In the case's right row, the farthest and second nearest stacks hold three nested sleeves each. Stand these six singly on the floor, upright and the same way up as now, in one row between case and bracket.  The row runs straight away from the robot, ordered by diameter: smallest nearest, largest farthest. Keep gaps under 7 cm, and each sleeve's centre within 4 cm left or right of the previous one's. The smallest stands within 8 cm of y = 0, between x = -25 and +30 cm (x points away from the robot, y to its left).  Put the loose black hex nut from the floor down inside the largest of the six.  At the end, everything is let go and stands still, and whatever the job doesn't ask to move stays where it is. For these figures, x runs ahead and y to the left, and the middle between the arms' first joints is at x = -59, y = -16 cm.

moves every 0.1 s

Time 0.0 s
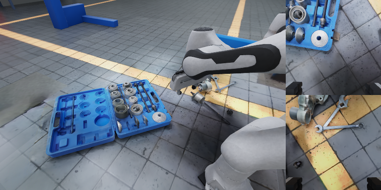C541 R687615456499600499588501547079e742531354 L554615386500600501589500546078e607530283

L495503503
L490506507
L480512514500501500500
L475515518500502500500
L475515517
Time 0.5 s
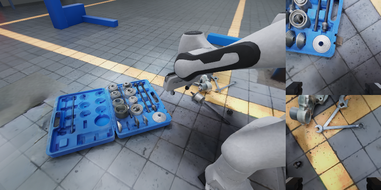C541 R687615456499600499588501547078e742531354 L546620391500600501590499544078e602527292

L476514517500502500500
L475514518
L476514517499501500500
L476515517499502500500
L475513518
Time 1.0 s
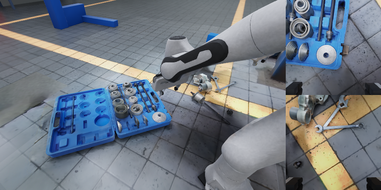C541 R687615456499600499588501547078e742531354 L534627399500600501591500542078e592524309

L476513516500501500500
L476515517500502500500
L476515518
L476514517500501500500
L476515517500502500500
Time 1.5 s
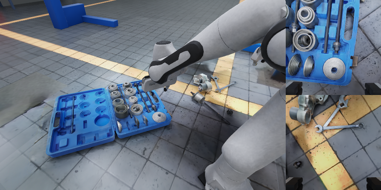C541 R687615456499600499588501547078e742531354 L522635408500600500592500540078e582526324

L476514519
L476514517500501499500
L475515517500502499500
L475514519
L477514517500501500500
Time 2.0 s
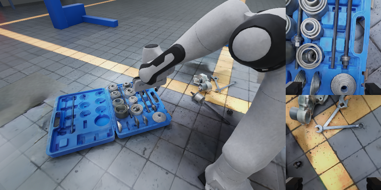C541 R687615456499600499588501547078e742531354 L509643416500600500593500537078e573531337

L477515518500502500500
L476515518
L476514517
L476515517500502500500
L476514519
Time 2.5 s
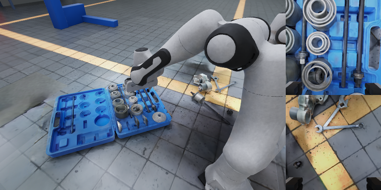C541 R687615456499600499588501547078e742531354 L497651425499600500594500535078e565538348

L477514518500501499500
L479513515499502499500
L483510513
L486507511
L489507509
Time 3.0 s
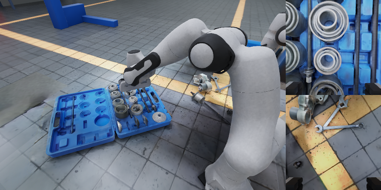C541 R687615456499600499588501547078e742531354 L487656431500600500594501533078e558546356

L491506508
L493505507
L496503504
L496502503500501499500
L496502504
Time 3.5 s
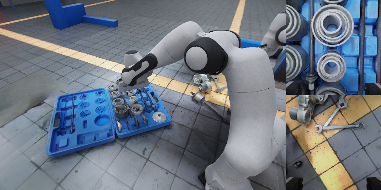C541 R687615456499600499588501547078e742531354 L484658433500600499595500532078e556549358

L494504505
L495505505
L496503504
L498501503
hold
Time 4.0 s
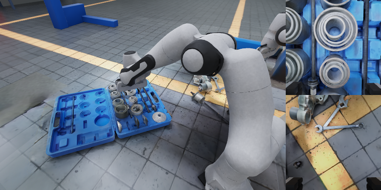C541 R687615456499600499588501547078e742531354 L482659435500600499595500532078e554552359

hold
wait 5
L501507500
L501514500
L501524500
L500528500
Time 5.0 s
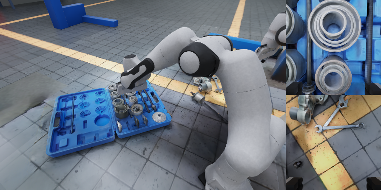C541 R687615456499600499588501547078e742531354 L483667435501600499595500532078e553554361

L500525500
L500519501
L500513501
L500512500
L499507500
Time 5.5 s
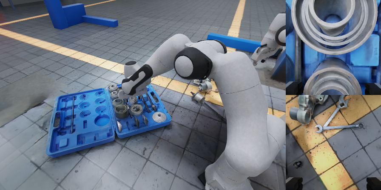C541 R687615456499600499588501547078e742531354 L483676434501600499595500532078e551559364

L499502501
L500498501501501501494
L501499500500501500494
L501500499500500500489
L500499499500500500489
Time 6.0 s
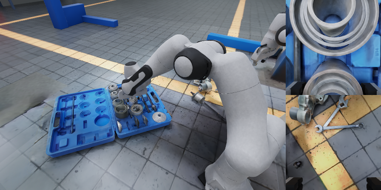C541 R687615456499600499588501547078e742531354 L483676435501600500595500531065e550559364

L500499500500500501494
L500499500500500501489
L500499500500500500494
L500500499500500500494
L500494499500500500494
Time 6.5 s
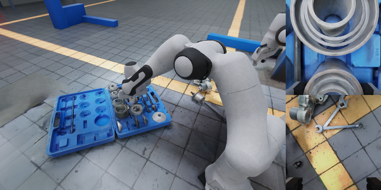C541 R687615456499600499588501547078e742531354 L483676435500600500595500531062e551558363

L500488500500500500504
L500478500
L500474499
L500472499
L500472499
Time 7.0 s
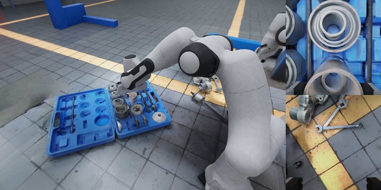C541 R687615456499600499588501547078e742531354 L483664435500600500595500531062e553553360

L501478500
L501482499
L500493499
hold
hold
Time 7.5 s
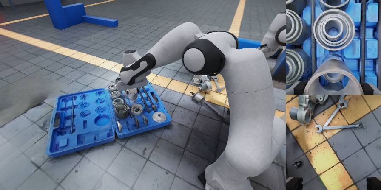C541 R687615456499600499588501547078e742531354 L483658434500600500595500531062e555550358

hold
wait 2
L505501505
L511501509
L522502515
L527502518
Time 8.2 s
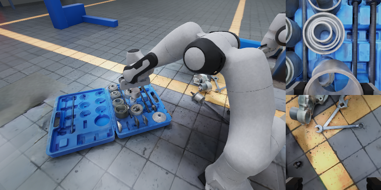C541 R687615456499600499588501547078e742531354 L489658439500600500595500531062e557550360

L527502517
L526501517
L527501517
L526502517
L527502517
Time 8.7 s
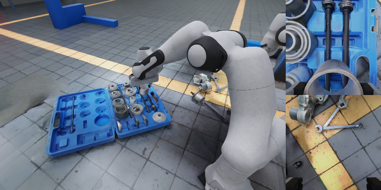C541 R687615456499600499588501547078e742531354 L504659449500600500595500531062e562550363

L526503517
L525503517
L526503518
L525502519
L525502518
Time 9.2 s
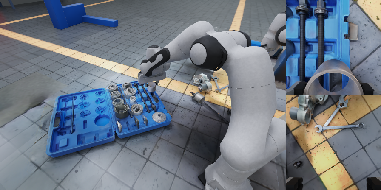C541 R687615456499600499588501547078e742531354 L518661459500600500595500531062e566552367

L526502518
L526502518
L525501518
L526502518
L526503518
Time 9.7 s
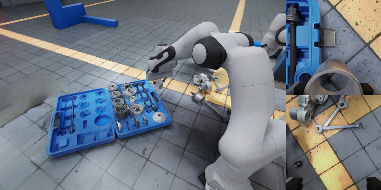C541 R687615456499600499588501547078e742531354 L532662468500600500595500531062e571554371

L525503518
L524509518
L523514516
L520516514
L513520510
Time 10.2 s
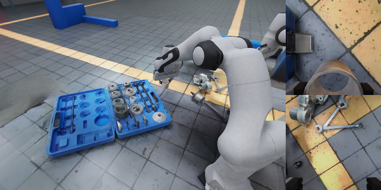C541 R687615456499600499588501547078e742531354 L544668476500600500595500531062e574560376

L504521505
L501522502
L502517503
L503511503
L501509502
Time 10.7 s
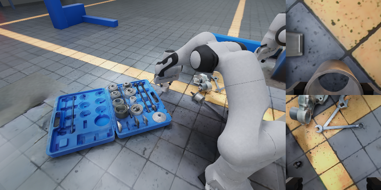C541 R687615456499600499588501547078e742531354 L545677478500600500595500531062e574565380

L500509500
L500508500
L500506500
L500506501
L500506501
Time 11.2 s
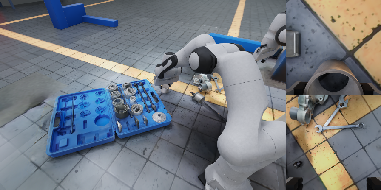C541 R687615456499600499588501547078e742531354 L545681478500600500595500531062e573567381

L500506501
L500502500
hold
L500500500500500500516
L500500500500500500516
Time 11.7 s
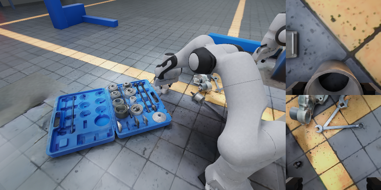C541 R687615456499600499588501547078e742531354 L545682478500600500595500531072e573568381

L500500500500500500512
hold
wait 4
L500492500
L500484500
L498472498
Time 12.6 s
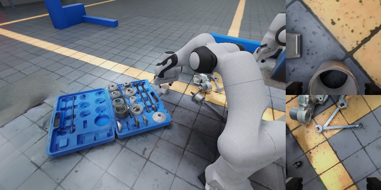C541 R687615456499600499588501547078e742531354 L545677478500600500595500531078e573566380

L496467496
L489471490
L483476486
L475488482
L472494480
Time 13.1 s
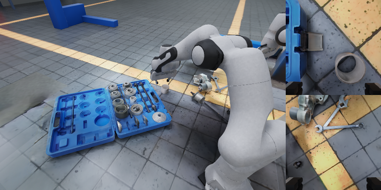C541 R687615456499600499588501547078e742531354 L536665472500600499595501532078e571557373

L473498480
L474498481501500500494
L474497481501500500494
L473499481500500499490
L472499481500500499492
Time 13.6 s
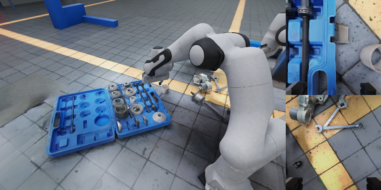C541 R687615456499600499588501547078e742531354 L521664461500600499595500532061e566554369

L472499481500501500495
L474499481501501500505
L474499481
L472499481
L472499481
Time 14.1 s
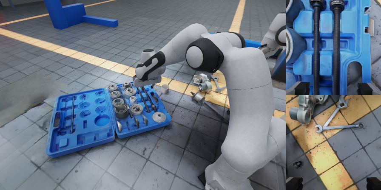C541 R687615456499600499588501547078e742531354 L506664451500600500595500532060e561552365

L473498481
L474499481
L473499482
L475499483
L479499487
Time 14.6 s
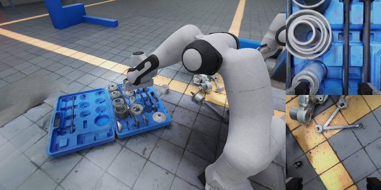C541 R687615456499600499588501547078e742531354 L492664441500600500595500531060e556552361

L484499490
L487499492
L489500493
L491500495
L495500498
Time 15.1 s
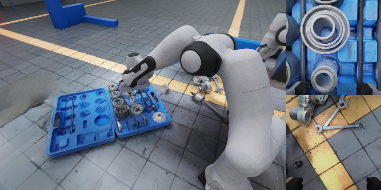C541 R687615456499600499588501547078e742531354 L486663437500600500595500531060e554552360

L496500499
L495500498
L493500496
L493500496
L494500497
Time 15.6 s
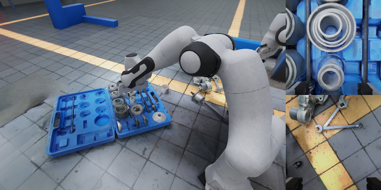C541 R687615456499600499588501547078e742531354 L484663435500600500595500531060e553552359

L496500499
L498500500
hold
hold
hold
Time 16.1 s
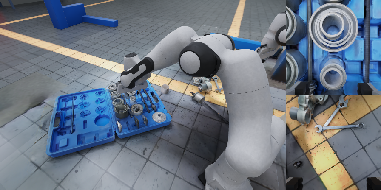C541 R687615456499600499588501547078e742531354 L483663435500600500595500531060e553553359

L499505501
L499511500
L499517500
L499518500
L499516501
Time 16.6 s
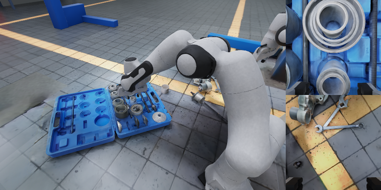C541 R687615456499600499588501547078e742531354 L483670435500600500595500531060e551556361

L499515501
L499512501
L500511501
L500505501
hold
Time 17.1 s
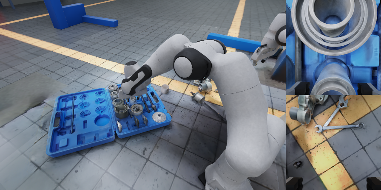C541 R687615456499600499588501547078e742531354 L483675435500600500595500531060e550559363

L500499500500500500494
L500499500500500500494
L500500500500500500489
L500500500500500500489
L500500500500500500489
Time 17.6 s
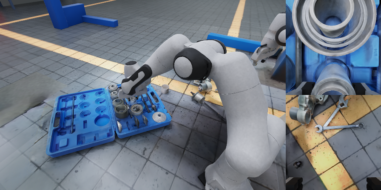C541 R687615456499600499588501547078e742531354 L483675435500600500595500531046e550559363

L500500500500500500489
L500500500500500500494
L500500500500500500494
L500495500500500500494
L500490500500500500504
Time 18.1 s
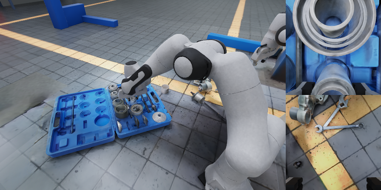C541 R687615456499600499588501547078e742531354 L483674435500600500595500531046e550558362

L500479499
L500474499
L501472499
L501473499
L501479499
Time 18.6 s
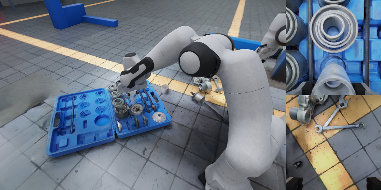C541 R687615456499600499588501547078e742531354 L483661435500600500595500531046e553552359

L500483499
L500493499
L500498499
hold
hold
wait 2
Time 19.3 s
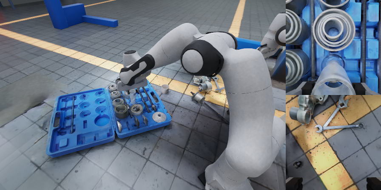C541 R687615456499600499588501547078e742531354 L483658435500600500595500531046e554550358

L506500503
L513500505
L525502509
L531502511
L530502511
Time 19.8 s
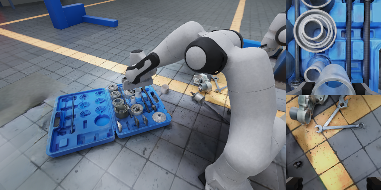C541 R687615456499600499588501547078e742531354 L493659439500600500595500531046e558549359

L529502510
L530502510
L530502510
L530502511
L529502511
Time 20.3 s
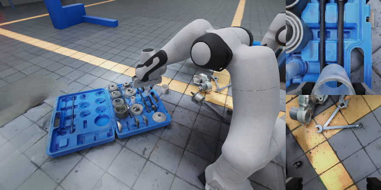C541 R687615456499600499588501547078e742531354 L509660445500600500595500531046e563547360

L529502510
L530502511
L530502510
L529502510
L530502511
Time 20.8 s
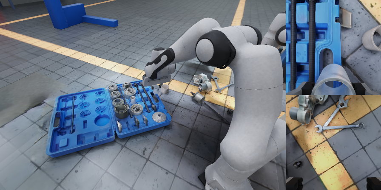C541 R687615456499600499588501547078e742531354 L525661451500600500595500531046e569546362

L530502511
L529502510
L529502510
L529502511
L529502511
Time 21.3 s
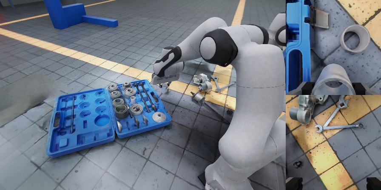C541 R687615456499600499588501547078e742531354 L541662457500600500595500531046e574546364

L528509511
L526515511
L523517511
L515520508
L506521503
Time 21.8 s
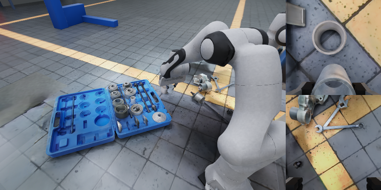C541 R687615456499600499588501547078e742531354 L553670462500600500595500531046e577550369

L501522501
L503518502
L503512503
L502510502
L500509501
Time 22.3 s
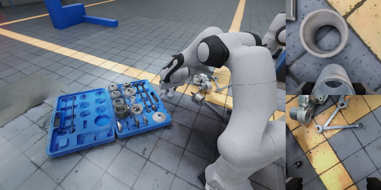C541 R687615456499600499588501547078e742531354 L554678462500600500595500531046e576554372

L500508501
L500506501
L499506501
L499507501
L500506501
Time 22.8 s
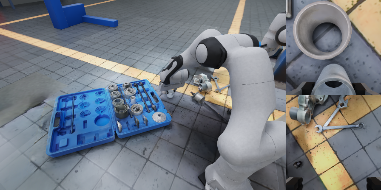C541 R687615456499600499588501547078e742531354 L554681462500600500595500531046e576556374

L500503501
hold
L500500501500500500516
L500500500500500500516
L500500500500500500512
